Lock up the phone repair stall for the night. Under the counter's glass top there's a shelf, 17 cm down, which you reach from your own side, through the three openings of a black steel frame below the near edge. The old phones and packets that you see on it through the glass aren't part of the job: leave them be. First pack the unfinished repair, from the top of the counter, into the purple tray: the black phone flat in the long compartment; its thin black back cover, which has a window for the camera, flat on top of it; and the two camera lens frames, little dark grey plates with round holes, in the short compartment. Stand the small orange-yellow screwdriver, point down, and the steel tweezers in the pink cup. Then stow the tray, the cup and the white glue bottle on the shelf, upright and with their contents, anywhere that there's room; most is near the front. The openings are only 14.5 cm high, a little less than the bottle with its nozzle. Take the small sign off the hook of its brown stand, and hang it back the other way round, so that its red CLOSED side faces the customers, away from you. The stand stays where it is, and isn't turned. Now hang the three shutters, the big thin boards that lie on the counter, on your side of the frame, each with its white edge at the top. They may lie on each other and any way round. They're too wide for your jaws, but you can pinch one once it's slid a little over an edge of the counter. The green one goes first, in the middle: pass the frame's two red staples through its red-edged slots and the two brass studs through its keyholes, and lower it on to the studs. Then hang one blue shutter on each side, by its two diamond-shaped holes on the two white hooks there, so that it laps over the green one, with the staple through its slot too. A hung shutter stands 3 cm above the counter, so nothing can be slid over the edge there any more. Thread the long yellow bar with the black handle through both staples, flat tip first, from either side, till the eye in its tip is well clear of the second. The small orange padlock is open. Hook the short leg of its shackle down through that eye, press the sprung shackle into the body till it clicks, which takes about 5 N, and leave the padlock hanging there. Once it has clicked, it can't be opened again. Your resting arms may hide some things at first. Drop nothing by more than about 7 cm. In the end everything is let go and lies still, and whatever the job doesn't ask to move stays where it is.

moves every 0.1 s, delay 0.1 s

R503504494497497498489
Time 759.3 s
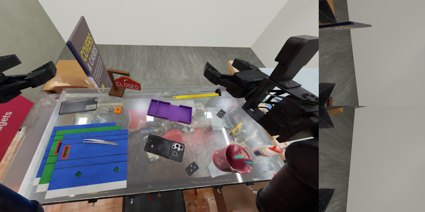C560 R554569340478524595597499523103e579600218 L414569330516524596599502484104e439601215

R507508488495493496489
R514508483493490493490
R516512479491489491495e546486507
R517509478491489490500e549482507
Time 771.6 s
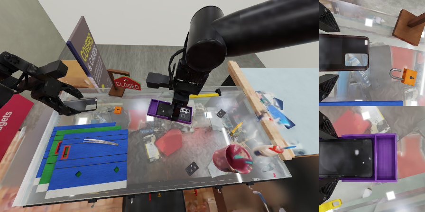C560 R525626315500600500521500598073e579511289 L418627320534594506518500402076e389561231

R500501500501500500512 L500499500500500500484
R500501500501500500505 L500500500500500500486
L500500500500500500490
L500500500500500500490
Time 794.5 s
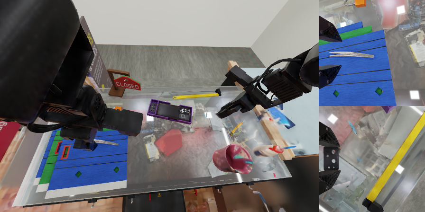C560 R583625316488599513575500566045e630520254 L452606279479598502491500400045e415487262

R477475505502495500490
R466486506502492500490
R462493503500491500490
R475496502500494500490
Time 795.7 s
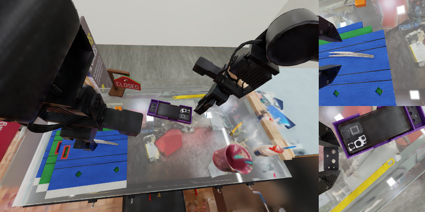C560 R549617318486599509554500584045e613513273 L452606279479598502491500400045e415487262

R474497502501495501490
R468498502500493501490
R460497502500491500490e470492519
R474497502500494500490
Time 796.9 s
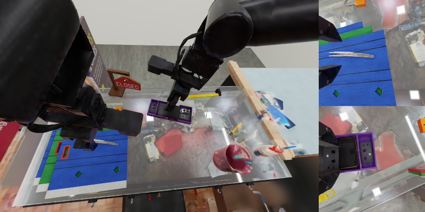C560 R516616319483598505530500595045e587511287 L452606279479598502491500400045e415487262

R484497501
R487498501501497500490
R488498501
R486498500500497500490
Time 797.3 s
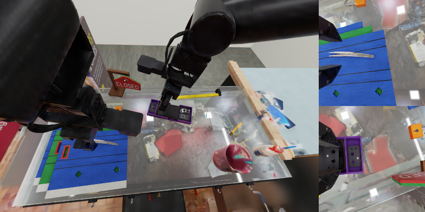C560 R509616320483598505526499597045e581510289 L452606279479598502491500400045e415487262

R489498500
R491498501500498500490
R491498501
R491498501500498501490
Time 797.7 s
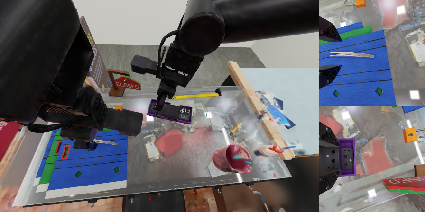C560 R505616320483599504523499597045e577511290 L452606279479598502491500400045e415487262

R491498500
R493497500
R495497500
R498498500
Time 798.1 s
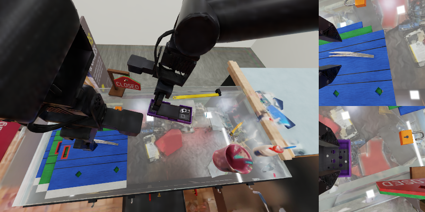C560 R503616320483598504521500598045e575511290 L452606279479598502491500400045e415487262

R499498500
R499498500
R498498500
R498498500
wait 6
R495504501500499500490
R491508502
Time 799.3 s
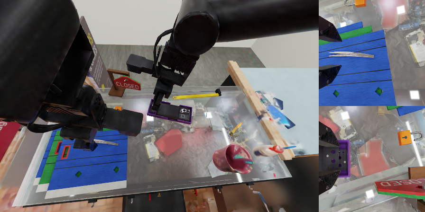C560 R502616320483598504521500598045e575511290 L452606279479598502491500400045e415487262

R490509501
R495510500
R499510500
R501509499
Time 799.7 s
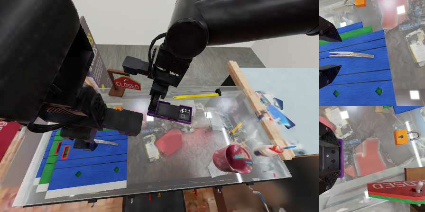C560 R499618321482598504520500598045e572513291 L452606279479598502491500400045e415487262

R501509500
R501509500e501512502
R501509500e502513502
R500506499
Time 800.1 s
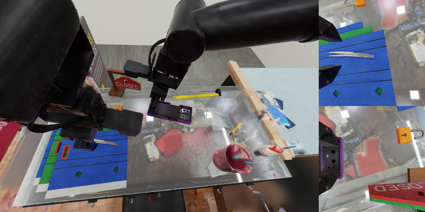C560 R499621321483598504520499598045e572515291 L452606279479598502491500400045e415487262

R500504499500500500514
R501504499500500499511
R501503498500500499508
R501502498
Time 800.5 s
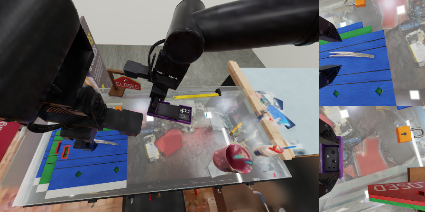C560 R499622321483598505521499598054e572517291 L452606279479598502491500400045e415487262

R501502498
R501502498
R501502498
R501502498
R501502498
R501502498
R501502498
R501502498
R501502498
R501502498
R501502498
R501502498
R501502498
R501502498
R501502498
R501502498
R502487498
R502472498
R513470501501496499490
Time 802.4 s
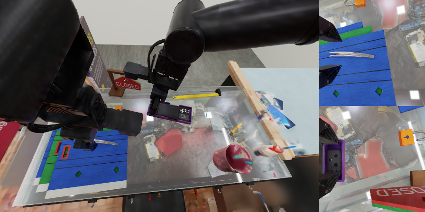C560 R500620319484599503520500598055e572515291 L452606279479598502491500400045e415487262

R525477499503493497490
R533486496502493495492
R533490495502492496500
R534493496503491496500
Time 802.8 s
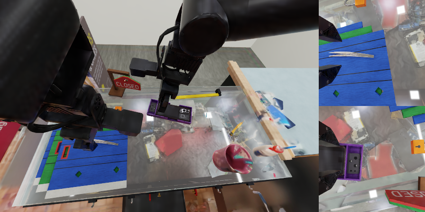C560 R510614317489599503511498599046e579509289 L452606279479598502491500400045e415487262

R535494494502491495500
R521495497501495497500
R521495498502495497500
R528495497503493496500
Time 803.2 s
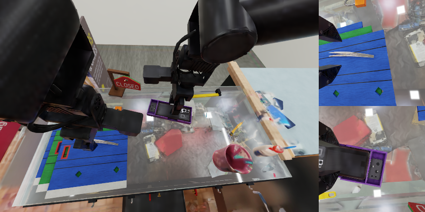C560 R522613314495600504500496600045e586505286 L452606279479598502491500400045e415487262

R535495494502492495500
R521495497501495498500
R521495497502495498500
R528495496502492496500
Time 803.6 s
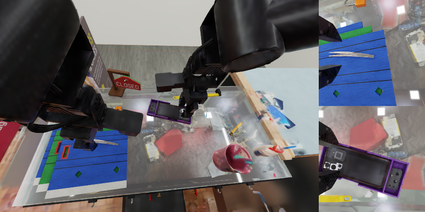C560 R533612311501600505490495599045e592501283 L452606279479598502491500400045e415487262

R535496493502492495500
R521496498502495497500
R521496497501495497500
R528495496502492496500
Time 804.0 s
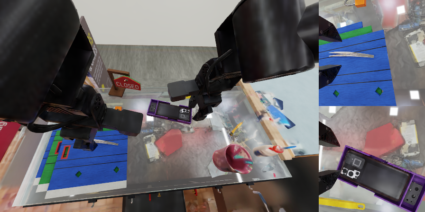C560 R545612308506600507479495598045e598498278 L452606279479598502491500400045e415487262

R535495493502492495500
R521496496501495498500
R521496497502495498500e516495486
R529496496502493496500
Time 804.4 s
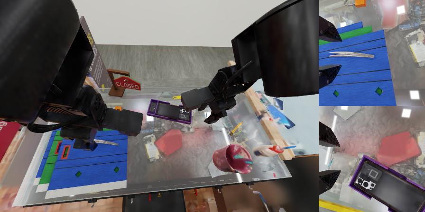C560 R556611306511599509469495595045e604495273 L452606279479598502491500400045e415487262

R535496491501492495500
R522496496502495497500
R522496496502496497500
R528496497502493496500
